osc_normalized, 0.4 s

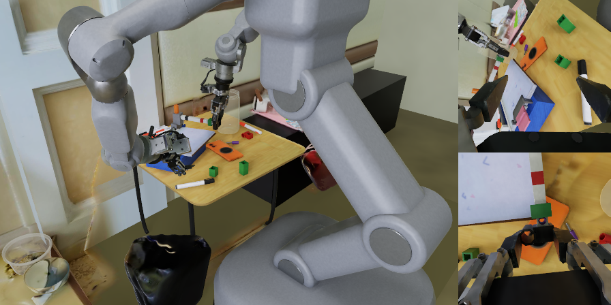R 405 -66 123, 15 7 -99, 40 -92 0, 42. L 268 175 140, 21 -88 -43, -57 24 -78, 88. Camera -568 827 713, 62 -62 -48, -70 -71 0

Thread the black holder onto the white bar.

[0.036, 0.017, 0.001, 0.000, 0.000, 0.000, 1.00, 0.000, 0.000, 0.000, 0.000, 0.000, 0.000, -1.00]
